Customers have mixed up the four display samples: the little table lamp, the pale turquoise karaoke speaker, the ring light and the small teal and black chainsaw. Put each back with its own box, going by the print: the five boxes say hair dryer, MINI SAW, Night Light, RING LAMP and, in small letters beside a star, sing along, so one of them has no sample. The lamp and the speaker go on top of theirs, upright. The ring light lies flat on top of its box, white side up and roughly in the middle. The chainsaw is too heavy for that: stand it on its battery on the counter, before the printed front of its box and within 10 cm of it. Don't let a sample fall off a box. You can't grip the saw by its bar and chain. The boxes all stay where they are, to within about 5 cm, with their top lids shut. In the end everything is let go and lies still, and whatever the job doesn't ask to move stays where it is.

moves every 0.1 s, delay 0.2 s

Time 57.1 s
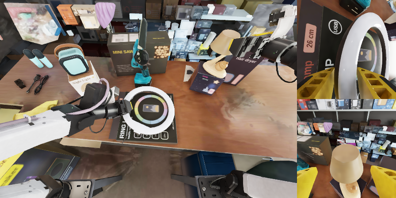C557 R585557354468524592594501533093 L476620313552571548580441502036

R496497532501504500500 L500518487497501502490
R497494528501504501500 L500515489497501501490
R498494525502504501500 L499514490497501502490
R500494517502503501500 L499513490497501502490
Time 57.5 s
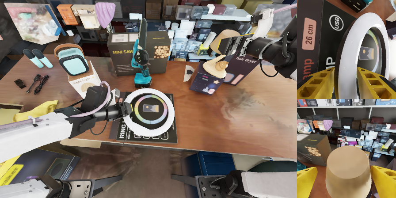C557 R583560363469526592595500532093 L477622312552571547580441501036

R503493510501503501500 L499513490497501502490
R503492507 L499513490497501501490
R503491506 L499513490497501502490
R503492506 L499511492
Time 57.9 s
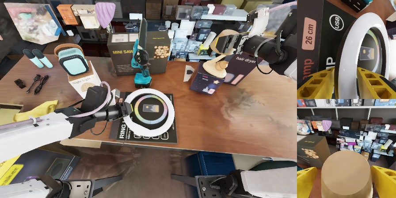C557 R582560365470525592595500531093 L476623312552572547581441501036

R503492506 L500509493
R503492506 L500509493
R503492506 L500509493
R503492506 L500509493
R502494506 L500509493
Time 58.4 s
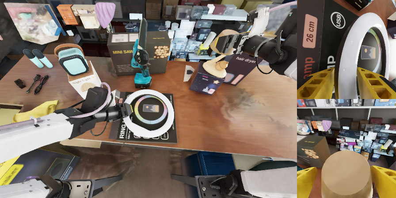C557 R582560365470525592595500531093 L476623311552572547581441502036

R501499504 L499509494
R500501503 L498508495
R500501502 L498507495
R499501502 L498507496
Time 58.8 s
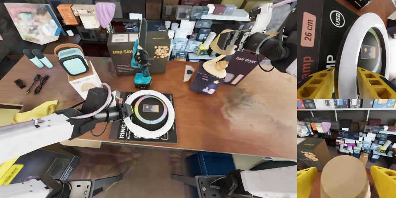C557 R583558366471524593595500530093 L477624311552572547580441501036

L498507496
L498507496
L498507496
L498507496
L498507496
L498506496
L498506496
L498506497
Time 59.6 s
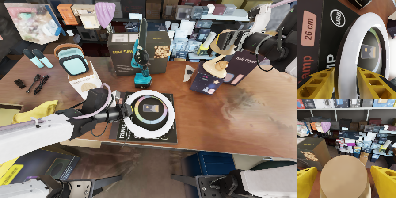C557 R583558367471524593596500530093 L477624311552572546580440502036

L498505497
L498505497
L498505497
L498505497
L498505497
R500500500500500500460 L499499499500500501537
R500500500500500500460 L500492501500500500537
R500501500500500500460 L500491502500500499530
R500500500501500500460 L497494505
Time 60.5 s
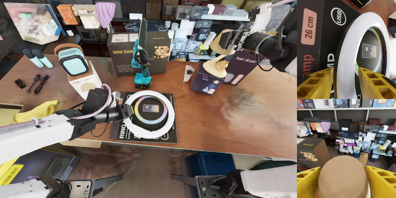C557 R583558367472524593596500529074 L478623310554571545580440500069

R500500500500500500460 L497494505500497500500
R500500499500500500460 L497494505500496500500
R500484499502499499490 L496494506500496499500
R499468498 L496493506500496499500
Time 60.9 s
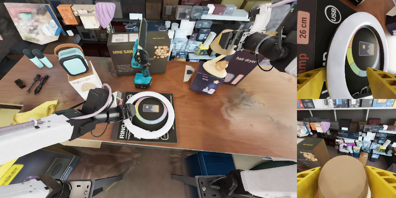C557 R583558367472524593596500529073 L478623309554572544580440499071

R499461499503499499490 L496494506500496499500
R499455499506499499490 L497494506500496499500
R499466499506499499490 L496494506500496499500
R499481499504499499490 L496494506500496499500
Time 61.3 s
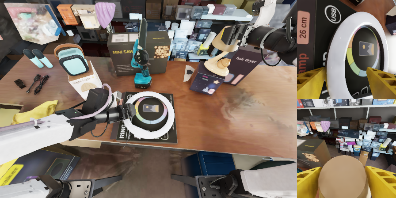C557 R583553367472526592596502529073 L478623309554572544580440499071

R499491499 L496494506500496499500
R499494499 L496494506500496499500
R499491498503499499490 L496494505500496499500
R499489497503499499490 L496494505500496499500
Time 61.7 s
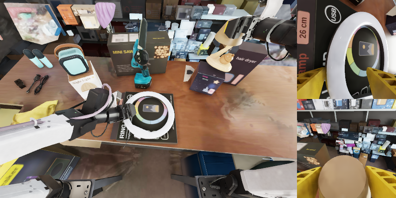C557 R583549367472525593596501529073 L478623309554572544580440499071

R499489497503499499490 L498494505500497499500
R499489497504499499490 L498494505500496499500
R499488498504499499490 L498494505500496499500
R499488498504499499490 L497494505500496499500
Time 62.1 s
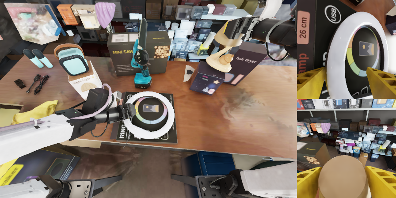C557 R583549367472526592596501529073 L478623309554572544580440499071

R499488497504499499490 L497494506500496499500
R499488497504499499490 L497494506500496499500
R499488498504499499490 L497494506500496499500
R499488498504499499490 L497494505500496499500
R499488498504499499490 L498494505500497499500
R499488498504499499490 L498494505500497499500
R499488498504499499490 L498494505500497499500
R499489497503499499490 L498493505501497499500
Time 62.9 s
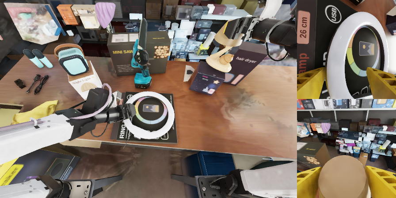C557 R583549367472525593596501529073 L478623309554572544580441499071

R499490497 L499493505501497499500
R499492497 L499493505501497499500
R499493497 L499493505501497499500
R499494497 L498493506501497499500
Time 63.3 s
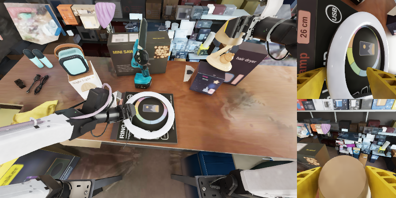C557 R583548367472524593596500529073 L478623309553572544581441499071

R499494497 L498493506501497499500
R499494497 L499494505501497498500
R499494497 L499494505501497498500
R499495497 L499494504501497499500
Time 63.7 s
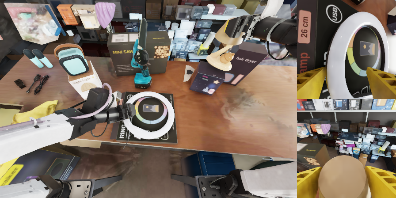C557 R583547367472524593596500529073 L478623309553573544581441500071

R499496497 L499495504501497499500
R499496497 L499495504
R500496497 L498495504
R490495486502499499490 L491487499501498499523
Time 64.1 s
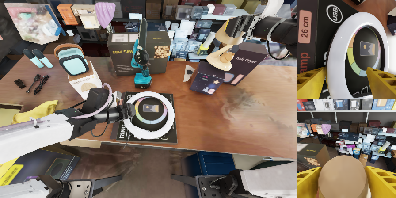C557 R583547367471524593596500529073 L478624309553573544581441500071

R480495475503497498490 L485479493501498498523
R469500459504496498490 L478470490502499498511
R464506450503495497490 L477464491504500498500
R464516447502495497490 L474452498510504499500
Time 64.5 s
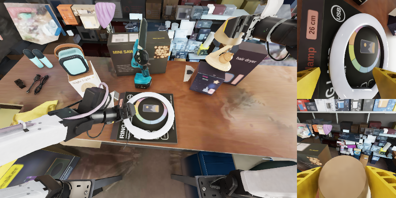C557 R579546364469522593595499532073 L474621307551574543581442503093

R465525449501495497490 L471443505515508499500
R467541454500494497490 L464438513521513501500
R469552460499492497490 L460435518526517503500
R475565467499492497490 L456439519527521506500
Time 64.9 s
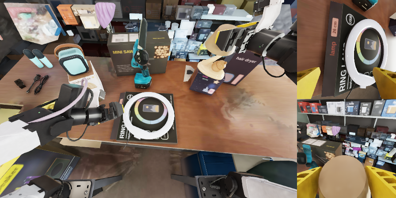C557 R563548345460517590591495542073 L459610304548575545583445503093

R478572472498491497490 L454444519528523509500
R482577477496492497490 L454446522529523509500
R484577480495493497490 L453449524529523508500
R489573484495495498490 L452451526529522507500
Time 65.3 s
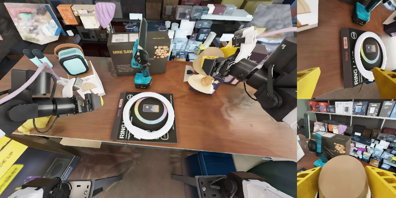C557 R556566336453516587587492549073 L440597310548570552587453484093

R493572489494497498490 L451452526529521507500
R496567493493498498490 L450450528531521507500
R497563493492499499490 L449449531533521507500
R498550492493499499490 L451451534535523507500
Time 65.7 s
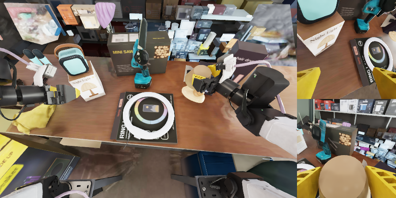C557 R553583334450516585585491552073 L420588317551564558586462466093

R498543491494499499490 L454453536536524507500
R499539491492499499490 L462460540537524507500
R499539490490499499490 L468466543538523507500
R499526491494499499490 L489476543533521505500
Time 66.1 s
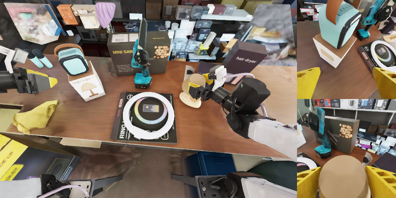C557 R553591334449517585585491552073 L404580327558553562580474447093

R499514492497499499490 L504484544528518504500
R499514492 L509485529520512502500
R499514492 L510483516514508500500
R499514493 L505481507510504499500
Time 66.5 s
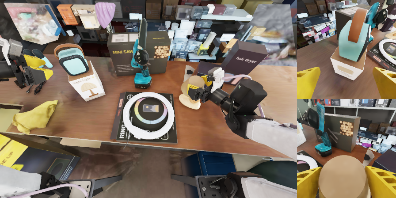C557 R553593334449518584584492553073 L399579342568541562569494428093

R499514493 L502482505509503499500
R499514493 L502483504508503499500
R499514493 L502483504508503499500
R499514493 L502483504508503499500
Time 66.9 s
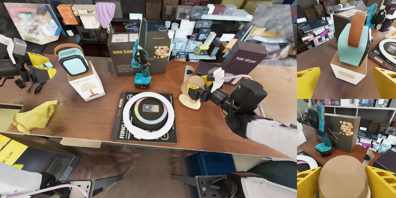C557 R553593334449518584584492553073 L400579342568539562568495427093

R499514493 L502483504508503499500
R499514493497500499490 L502484504508502499500
R500514494496500499490 L502484504507502499500
R501514496496501500490 L502485504507502499500
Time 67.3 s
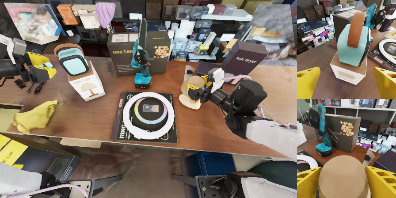C557 R553593333448517584584490554073 L400578342569539562568496427093

R502514497495501500490 L503485503506502498500
R502514497495501500490 L503485503506502498500
R502514497495501500490 L503485503506502498500
R501514497495501500490 L503485503506502498500
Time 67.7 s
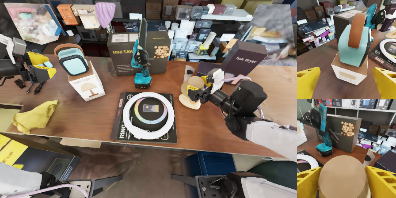C557 R552593333448517584584490554073 L400578343568538562568497427093

R502514497495501500490 L503485503506502498500
R502514497495501500490 L503485503506502498500
R502514497495501500490 L503487502504502498500
R502514497495501500490 L502489501503502499500
R502514497495501500490 L501492501
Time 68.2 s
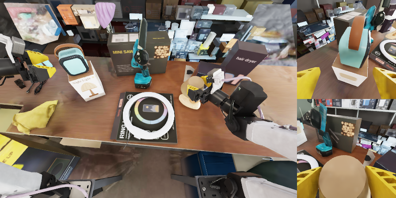C557 R552593333448517584584490554073 L400577343570536562567499426093

R502513498495501500490 L501496501
R502513498495501501490 L501498501
R502512498496501501490
R501513498495501500490
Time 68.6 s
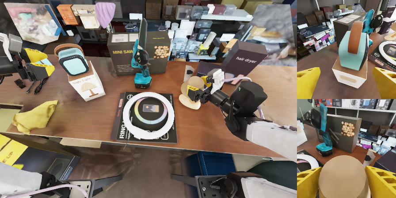C557 R552593332448517584584489554073 L400575343570535562567499426093

R501513498495501500490
R502512499496501500490
R502511499496501500490
R502512499495501501490
R502512499495501501490
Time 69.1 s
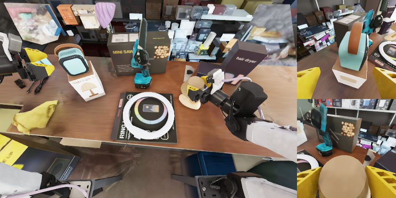C557 R552593332448517584584489554073 L401574343570534562567499425093

R501511499496501501490
R501511499496501500490
R502513499495501500490
R502513499495501500490
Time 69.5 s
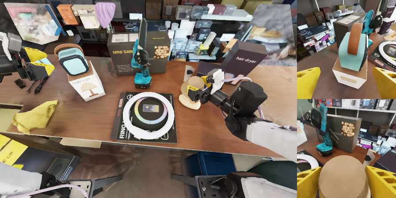C557 R552593332448517584584489554073 L401574343570534562566500425093

R502512499496501500490
R502511499496501501490
R501494499498500500522 L509501504501505500500
R500478500499500500522 L519503508502511500500
R500465501501500500518 L527507512503517500500
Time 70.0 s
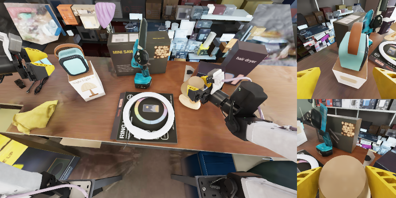C557 R552593332448517584584490554075 L401575343571534561566499425093

R500442507509500501500 L529509514505519501500
R500441510512500501500 L525509514508517503500
R500451510512500501500 L523508514509515504500
R500464508509500501500 L518505511508509503500
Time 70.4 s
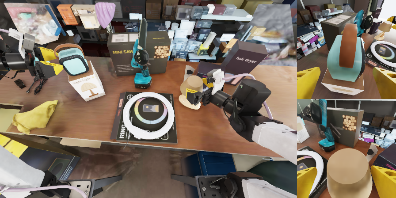C557 R552592330448525582583494555094 L410577347581534548552494415093

R500469507508500501500 L515505510507505502500
R500468508509500501500 L507505504502500501500
R500467508509500501500 L501508498496498500500
R500467508509500501500 L498505494494497499500
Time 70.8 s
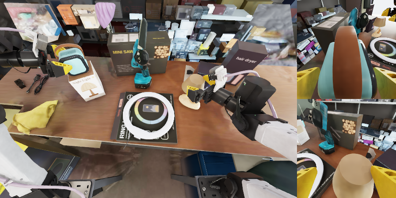C557 R552590330448524582583494555094 L417580352585533541542505410093

R500467508509500501500 L498501494496498500500
R500467508509500501500 L498501495497498500500
R500467508509500501500 L498501495497498500500
R500472506508500501500 L498501495497498500500
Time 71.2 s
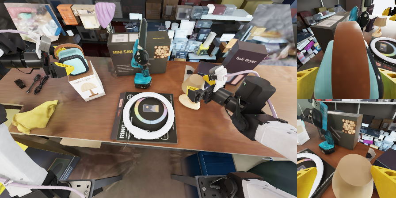C557 R552589331448523582584493555094 L417581352585533541543502410093

R500481503505500501500 L498501495497498500500
R500491501 L498501494497498500500
R500495501 L498501495497498500500
R500495501 L498501495497498500500
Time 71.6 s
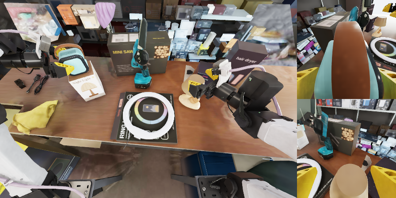C557 R552583332448519583584490554094 L417581352585533541543502410093

R500495501 L498501495497498500500
R500495501 L498501495497498500500
R500495501 L498501495497498500500
R500495501 L498498496
R500496501 L499496497
R500497500 L499494497
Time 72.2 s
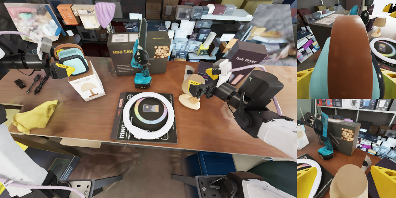C557 R552583332448518583583490554094 L417583351585534541544498410093

L499495498
L499496498
L499496498
L499496498
L499496498
L499496498
L499496498
L499497498
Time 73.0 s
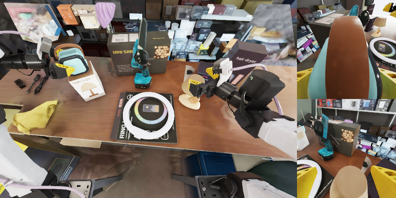C557 R552582332448518583583490554094 L417582351585534541544499410093

L499497499
L499497499
L499497499501499501460
L499497499501500501460
L499497498501500501460
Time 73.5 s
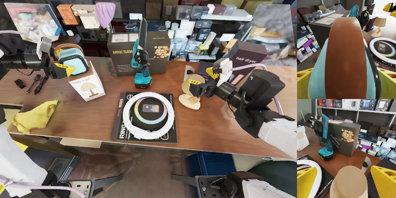C557 R552582332448518583583490554094 L417582351585534541544499410073

L499497499501500500460
L499497500501500501460
L499497499501500500460
L501480499504500498490
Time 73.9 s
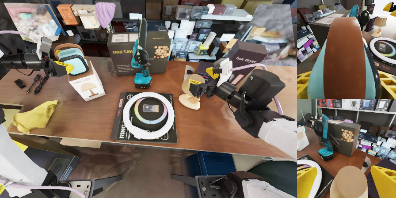C557 R552582332448518583583490554094 L417582351585534541544499410064

L503463499506501496490
L503456499506501496490
L502451501509501496490
L502462502509501496490
L502474502507501495490
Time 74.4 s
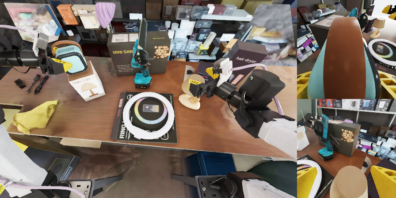C557 R552582332448518583583490554094 L417575350584535541544500410064

L502479501506501495490
L502480501505501495490
L502480501505502495490
L502480501506502495490
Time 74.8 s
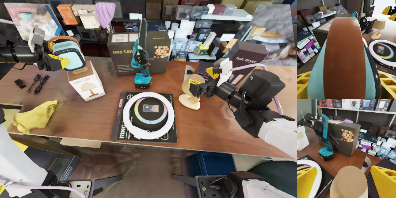C557 R552582332448518583583490554094 L417574350584535542544500410064

L501482503507501496490
L501486504507501495490
L501486503506502495490
L502487501504502494490
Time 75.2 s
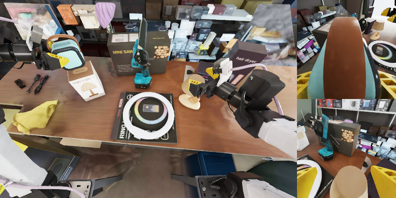C557 R552582332448518583583490554094 L417572350584535542544501410064

L502487501505502495490
L501487504507501495490
L501487504507502495490
L502487502505502495490
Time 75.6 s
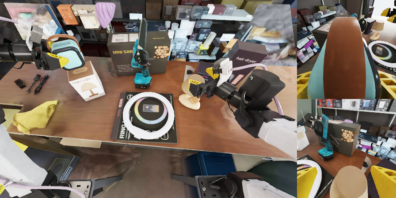C557 R552582332448518583583490554094 L417572350584535542544500410064

L502487501504502494490
L501486503506502495490
L501486503507501495490
L501487504507501495490
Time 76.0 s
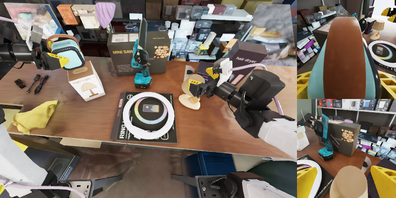C557 R552582332448518583583490554094 L417572350584535542544500410064

L502488502505502495490
L503487500504502494490
L502486501505502495490
L501486502506502495490
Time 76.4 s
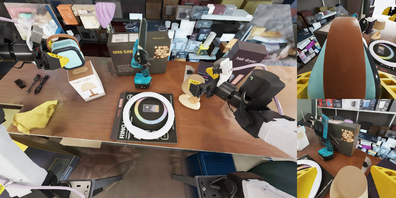C557 R552582332448518583583490554094 L417572350584535542545499410064

L501486503506502495490
R506499491 L517484499507504496490
R512497482 L533483494507506496490
R519494473 L553486485504509496490
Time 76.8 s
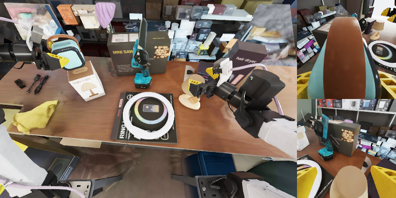C557 R552582332448518583583491554094 L417573350584535542544500410064

R522498468 L570483477503512496490
R528506467496502500500 L576481472503513495490
R534508469494505500500 L575485470502512495490
R544507476493511501500 L571493469500512494490
